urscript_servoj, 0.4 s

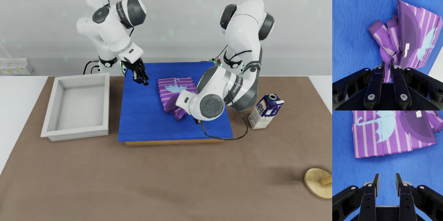R joints -1 -23 25 -138 35 121 -84, 388 -132 195, -1 38 -92, 100 0 0, 32. L joints -26 40 -5 -62 -14 72 44, 511 80 140, -57 -3 -82, -78 -30 55, 13. Camera 1051 -45 882, -58 1 -81, 0 100 1
servoj([-0.0203, -0.4050, 0.4284, -2.4136, 0.6182, 2.1197, -1.4716]) # right
rq_move(162) # right
servoj([-0.4519, 0.7020, -0.0947, -1.0772, -0.2380, 1.2555, 0.7647]) # left
rq_move(218) # left

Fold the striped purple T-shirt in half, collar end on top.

rq_move(161) # right
servoj([-0.4456, 0.6527, -0.0930, -1.1302, -0.2440, 1.2790, 0.7642]) # left
rq_move(255) # left
